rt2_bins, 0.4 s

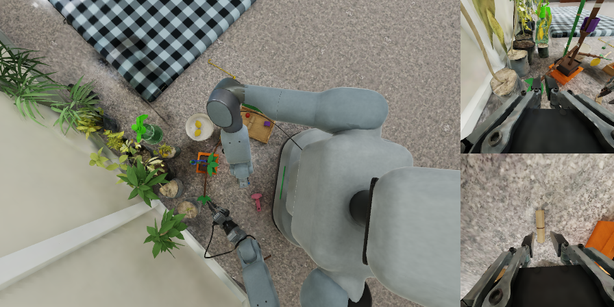R 244 -41 44, 0 0 -100, 97 26 0, 34. L 375 148 183, 72 -51 -47, -59 -81 -1, 9. Camera 286 -44 1251, 2 -6 -100, -99 -15 -1

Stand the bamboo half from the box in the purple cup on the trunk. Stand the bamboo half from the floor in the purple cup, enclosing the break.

0 125 99 142 123 127 110 167 105 97 108 166 159 104 128
